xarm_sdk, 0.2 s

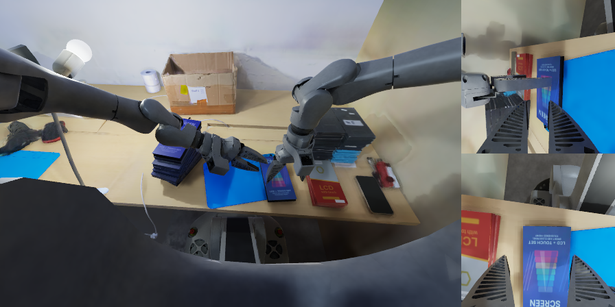R 164 -169 54, 0 -2 -100, -8 100 -2, 119. L 199 -77 96, 6 -84 -54, -4 54 -84, 40. Base. Head 0 47. Camera -234 26 623, 68 0 -73, 1 -100 0
right.set_servo_cartesian([163.7, -169.5, 54.2, -178.9, 0.2, -175.5])
right.set_gripper_position(842)
left.set_servo_cartesian([198.7, -76.7, 95.9, -122.5, -0.1, -176.2])
left.set_gripper_position(285)
base.move(0.0, 0.0, 0.0)
head.move(0.0, 46.9)

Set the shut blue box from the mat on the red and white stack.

right.set_servo_cartesian([160.5, -164.0, 49.3, -179.0, -0.1, -175.5])
right.set_gripper_position(850)
left.set_servo_cartesian([198.7, -76.7, 95.9, -122.5, -0.1, -176.1])
left.set_gripper_position(287)
base.move(-0.2, -0.1, 0.0)
head.move(0.0, 46.8)
